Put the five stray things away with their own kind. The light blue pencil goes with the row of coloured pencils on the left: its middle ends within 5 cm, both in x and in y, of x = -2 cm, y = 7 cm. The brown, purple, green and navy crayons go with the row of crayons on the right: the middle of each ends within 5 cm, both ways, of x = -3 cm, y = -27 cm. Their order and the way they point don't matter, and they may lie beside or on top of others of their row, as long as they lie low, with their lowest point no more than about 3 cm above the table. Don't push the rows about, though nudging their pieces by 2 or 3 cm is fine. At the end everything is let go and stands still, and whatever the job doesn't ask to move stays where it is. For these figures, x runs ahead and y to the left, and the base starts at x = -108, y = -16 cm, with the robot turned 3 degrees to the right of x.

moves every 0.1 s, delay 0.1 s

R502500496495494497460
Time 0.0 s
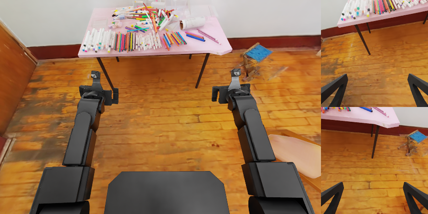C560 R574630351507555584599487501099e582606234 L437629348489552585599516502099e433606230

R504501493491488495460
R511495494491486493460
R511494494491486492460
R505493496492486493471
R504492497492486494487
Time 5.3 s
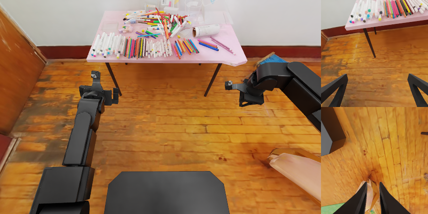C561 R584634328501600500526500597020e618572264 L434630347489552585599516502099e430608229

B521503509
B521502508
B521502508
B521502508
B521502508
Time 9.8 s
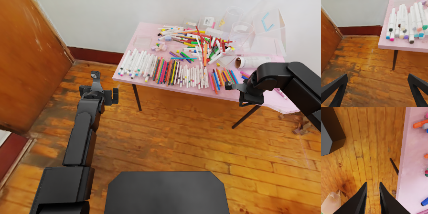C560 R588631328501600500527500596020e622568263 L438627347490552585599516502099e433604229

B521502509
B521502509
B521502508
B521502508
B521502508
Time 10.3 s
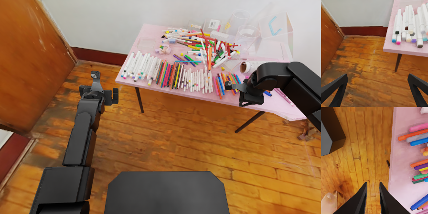C560 R586633332501600500525500597020e621571267 L436629349489552585599516503099e433607231

B521502509
B520502509
B520502509
B520502509
B521502508
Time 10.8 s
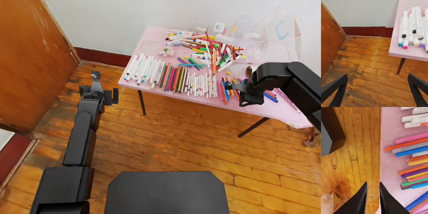C560 R585634331500600500525500597020e619571267 L434630348489552585599516503099e432607230

B521502508
B521502508
B521501509
B521501509
B520501509
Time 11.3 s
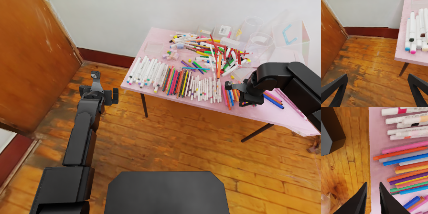C560 R584631330500600500527500596020e618568266 L434627350490552585599516502099e430604232

B520502508
B520502508
B521502508
B521502509
B521502509
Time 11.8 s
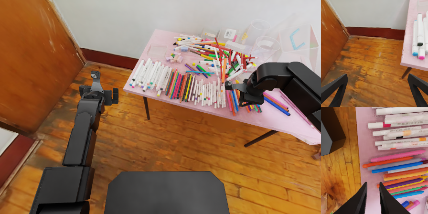C560 R584630331500600500526500596020e618568267 L434627351490552585599516502099e430604232

B521502509
B521502509
B521502508
B521502508
B521502509
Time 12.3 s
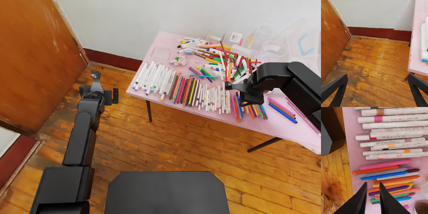C560 R587627333500600500526500597020e621565268 L437624351489552585599516502099e433601233

B520501508
B520501509
B520501509
B520502508
B521502508
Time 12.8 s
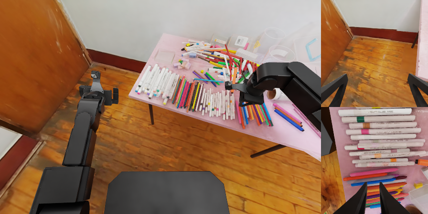C559 R582634336500600500525500597020e616571271 L431630353488552585599516503099e428607235

B521502508
B521502509
B521502509
B521502509
B521502509
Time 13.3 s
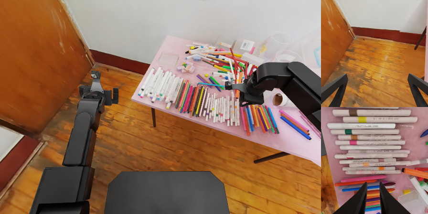C560 R586632329500600500527500596020e620570264 L436628349490552585599516502099e431606231

B521501509
B521501508
B520501508
B520502508
B520502508
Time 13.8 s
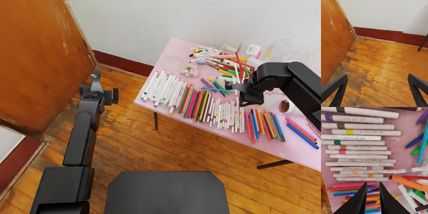C560 R584632331500600500526500597020e617570267 L433628350489552585599516502099e429606232

B521502509
B521502509
B521502509
B521501509
B521501508
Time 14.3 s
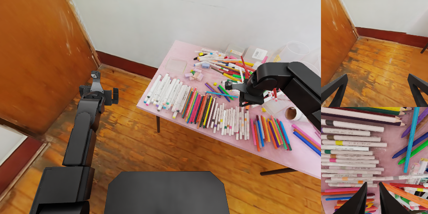C559 R586631337500600500525500597020e621569273 L436627355489552585599516503099e433605237

B521501508
B521502508
B521502508
B520502509
B520502509
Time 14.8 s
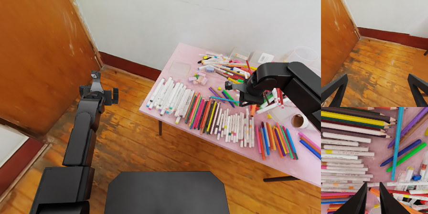C560 R585633330500600500527500596020e618571265 L434629350490552585599516501099e430607232

B520501509
B520501508
B521501508
B521502509
B521502509
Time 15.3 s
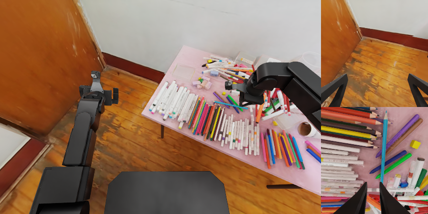C560 R589633330500600500527500596020e622570265 L439629350490552585599516502099e434606232

B516501506
B511501503
B506500501
hold
hold
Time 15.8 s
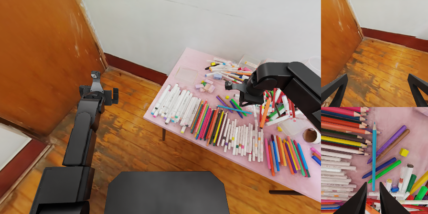C561 R583636328500600500525500597020e618573264 L432632345488552585599516504099e430609226

hold
R499503500
R499506500
R500506500
R500508499e502493505
R499510499e502492506
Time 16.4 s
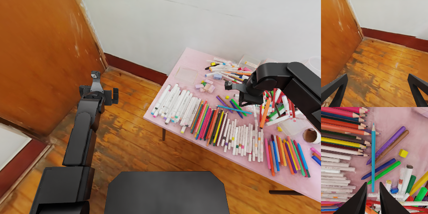C561 R582637328499600501525499597020e617573264 L432632345488552585599516504099e430609226

R506507498499500497500
R509507499499502497500
R507508499
R504508499
R503508499e501496503
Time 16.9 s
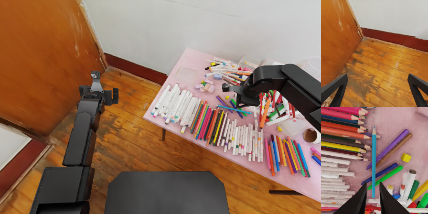C561 R582640328500600501525500597020e617572266 L432632345488552585599516504099e430609226

R501510499e500496504
R504507499
R505507500
R504508500
R503507499
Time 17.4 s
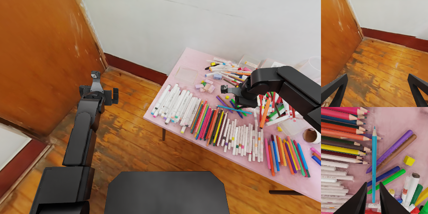C561 R581643328499600500525500597020e617571267 L432632345488552585599516504099e430609226

R501508499499501499500
R500510499
R500509498
R500510498
R500511498
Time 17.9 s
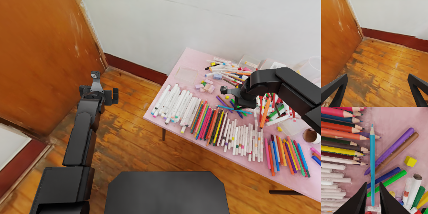C561 R582645329500600501526499596020e616572267 L432632345488552585599516504099e430609226

R500510497
R500510497
R501511497
R500510497
R500507497
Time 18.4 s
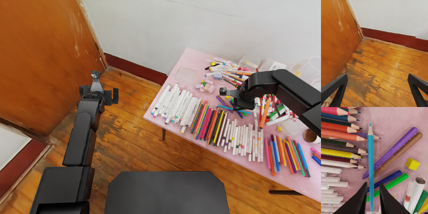C561 R582648329500600501526499596020e615573268 L432632345488552585599516504099e430609226

R501505497
R500505497
R500504497
R499503498
R500502498
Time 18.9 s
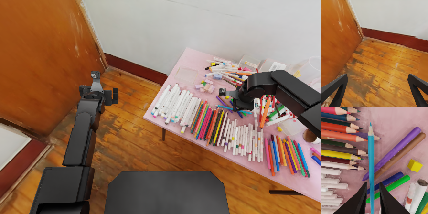C561 R582649329500600500526500596020e615573268 L432632345488552585599516504099e430609226

R501502498
R501502498
R500501498
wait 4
R499500500500500501495
R499500500500500501495
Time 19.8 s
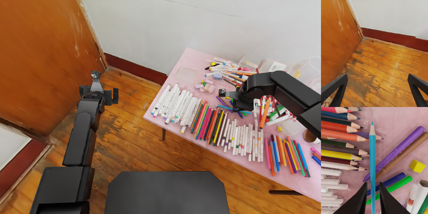C561 R582649329500600500526500596019e615573268 L432632345488552585599516504099e430609226

R500500500500500500492
R501500500500500500493
R500500500500500500495
R501500500500500500495
R500499500500500500495
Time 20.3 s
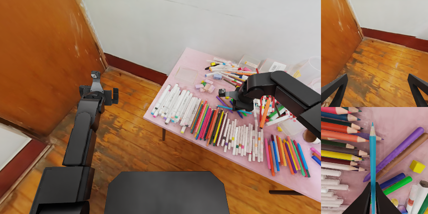C561 R582649329500600500526500596006e615573268 L432632345488552585599516504099e430609226

R501500500500500500495
R500500500500500500495
R501499500500500500495
R501491500500500500506
R501482500
R492471499501508501500
R486463499503516501500
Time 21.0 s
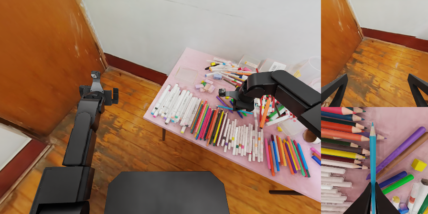C561 R581647327501600498530502595006e615573267 L432632345488552585599516504099e430609226

R487474499503508501500
R491487500503499502500e505496498
R498493502
R501494501
R500492503
